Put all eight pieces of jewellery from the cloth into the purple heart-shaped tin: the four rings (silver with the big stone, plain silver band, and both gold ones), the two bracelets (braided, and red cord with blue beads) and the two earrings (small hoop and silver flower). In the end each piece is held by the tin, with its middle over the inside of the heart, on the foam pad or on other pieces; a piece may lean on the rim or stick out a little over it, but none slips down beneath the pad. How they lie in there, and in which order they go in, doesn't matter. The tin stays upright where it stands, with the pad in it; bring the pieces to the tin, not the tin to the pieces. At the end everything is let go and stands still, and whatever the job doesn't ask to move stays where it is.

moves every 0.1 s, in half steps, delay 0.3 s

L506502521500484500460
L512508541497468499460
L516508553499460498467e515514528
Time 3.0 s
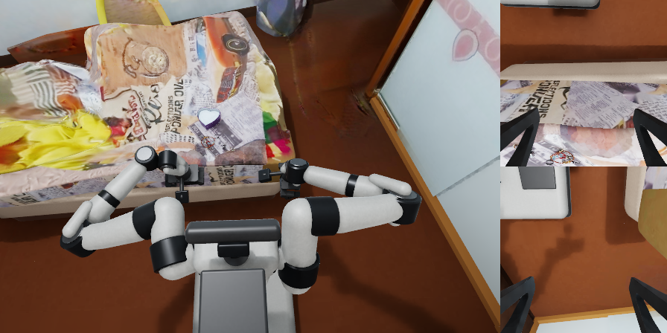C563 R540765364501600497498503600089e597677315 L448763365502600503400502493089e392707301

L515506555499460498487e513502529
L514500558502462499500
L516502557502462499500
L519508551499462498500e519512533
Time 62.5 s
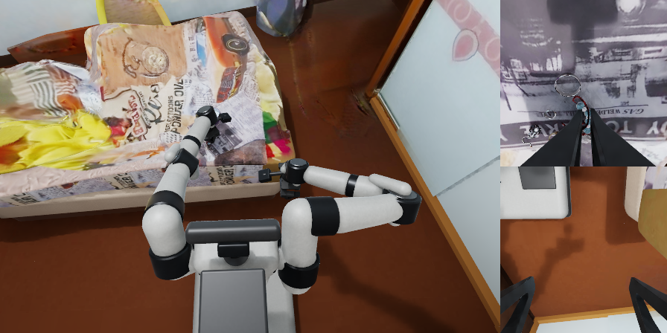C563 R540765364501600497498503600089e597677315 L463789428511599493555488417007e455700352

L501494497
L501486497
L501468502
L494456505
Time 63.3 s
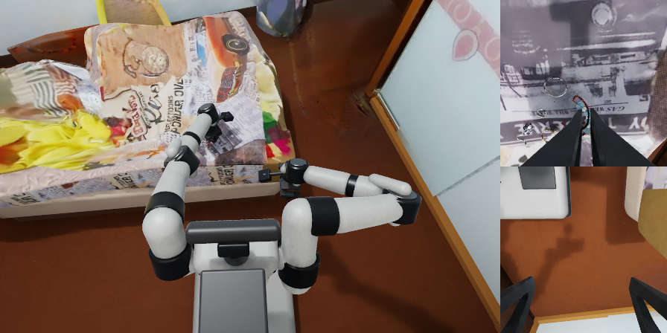C563 R540765364501600497498503600089e597677315 L466783427512599491553486416007e455694352

L493496499
L495498498
hold
hold
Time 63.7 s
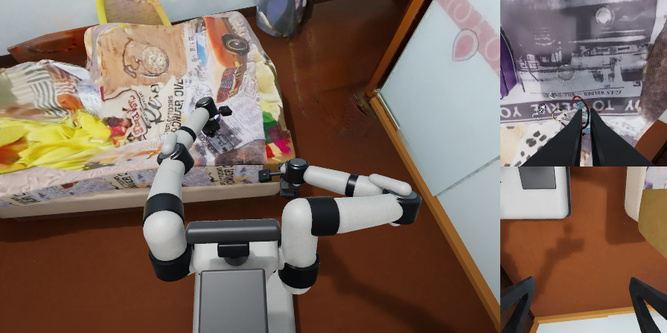C563 R540765364501600497498503600089e597677315 L464777428511599493554488417007e453691352

hold
hold
hold
hold
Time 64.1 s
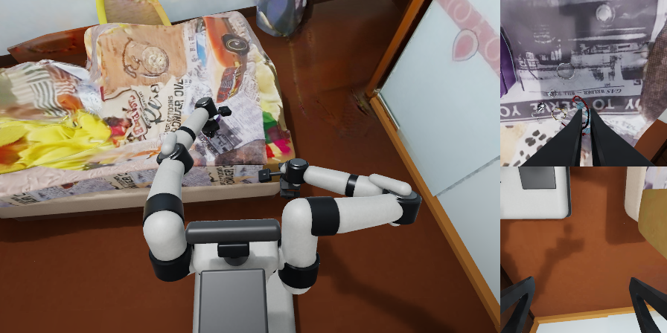C563 R540765364501600497498503600089e597677315 L464777428511599493554488417007e452691352

L498492519511510503500
L496482536522520509500
L492480547529524512500
L490482550529524512500
L488490551529524512500
L488494551529524512500
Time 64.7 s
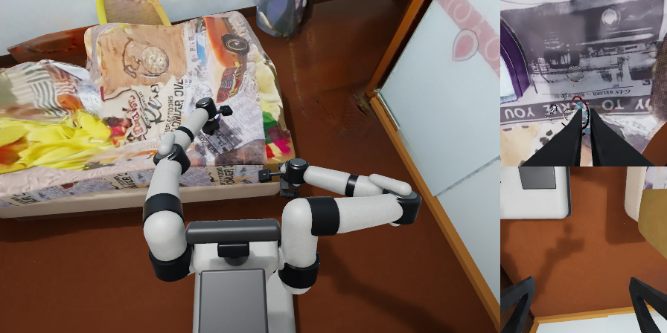C563 R540765364501600497498503600089e597677315 L463775433506600503545500411007e449691351

L491498547528524510500
L491506545526524511500
L490512546527524513500
L492514547528522510500
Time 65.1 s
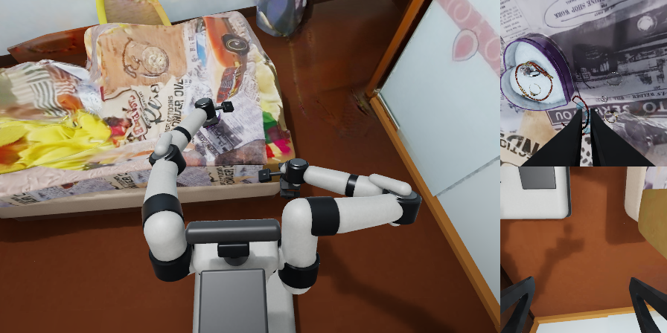C563 R540765364501600497498503600089e597677315 L462772443500597523529522407007e447691351

L495520543525522510500
L502522535522522509500
L506518521516514505500e506524499
L506520512507506501500
